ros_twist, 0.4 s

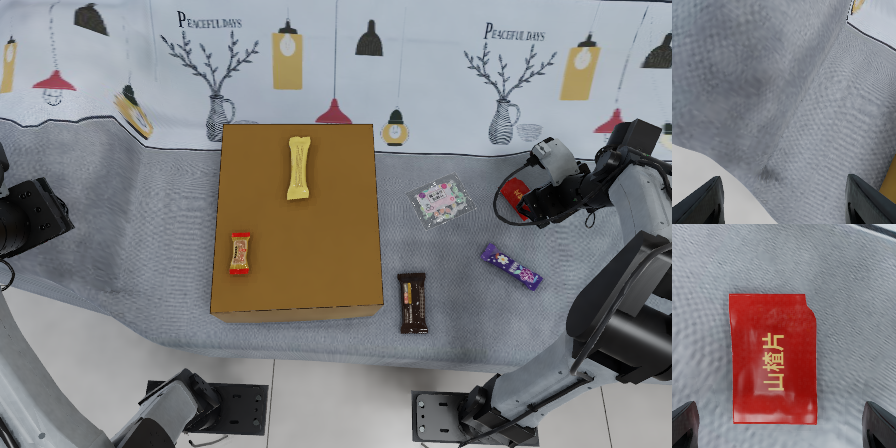R 392 -366 48, 31 18 -93, 56 -83 3, 81. L 232 396 289, 43 26 -87, 51 -86 0, 60. Camera 52 8 806, 34 1 -94, 4 -100 0

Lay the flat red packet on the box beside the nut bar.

right_twist: {linear: {x: -0.001, y: 0.016, z: -0.053}, angular: {x: 0.00, y: 0.01, z: 0.06}}
right_gripper: {position: 0.082}
left_twist: {linear: {x: 0.000, y: 0.000, z: 0.000}, angular: {x: 0.00, y: 0.00, z: 0.00}}
left_gripper: {position: 0.060}
